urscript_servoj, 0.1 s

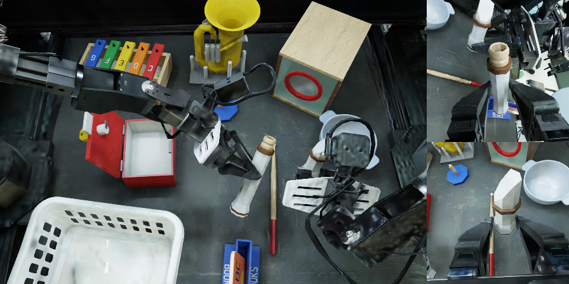R joints 33 9 23 -40 89 145, -41 -159 138, 76 4 -65, -7 -99 -14, 31. L joints 4 7 25 -91 24 57, -57 -51 186, -38 -80 -46, -75 -3 66, 24. Camera -296 21 770, 45 -1 -89, -2 -100 -1
servoj([0.5807, 0.1577, 0.3938, -0.7031, 1.5474, 2.5281]) # right
rq_move(124) # right
servoj([0.0769, 0.1191, 0.4304, -1.5811, 0.4242, 0.9879]) # left
rq_move(153) # left

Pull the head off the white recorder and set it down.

servoj([0.6281, 0.2200, 0.4288, -0.7186, 1.5567, 2.5813]) # right
rq_move(255) # right
rq_move(255) # left
